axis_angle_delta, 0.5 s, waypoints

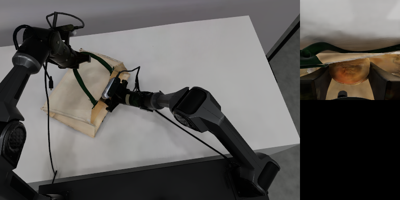R 406 140 45, 48 75 -45, -84 54 1, 55. L 435 209 230, 29 -4 -96, 13 99 0, 13. Camera -13 10 880, 40 -6 -92, -14 -99 0

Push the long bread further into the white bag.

right position: 0.4 1.3 -0.4; rotation: -0.73 0.67 -0.11 1.0; gripper: 8.7
left position: -0.1 0.1 0.0; rotation: 0.28 0.95 0.17 0.4; gripper: 0.0
